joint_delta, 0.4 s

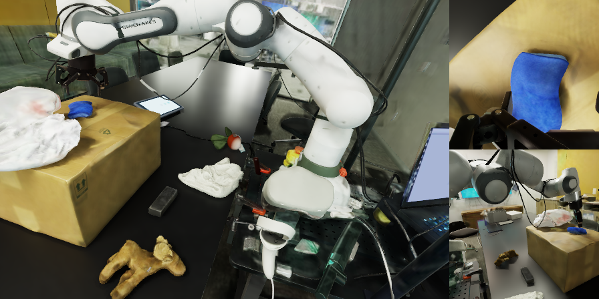R joints -9 58 28 -53 -33 117 -124, 837 55 325, 22 -9 -97, -61 -79 -7, 90. Camera 185 661 647, 16 -84 -52, -95 -28 16

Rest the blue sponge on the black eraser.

R507513506511504495487499
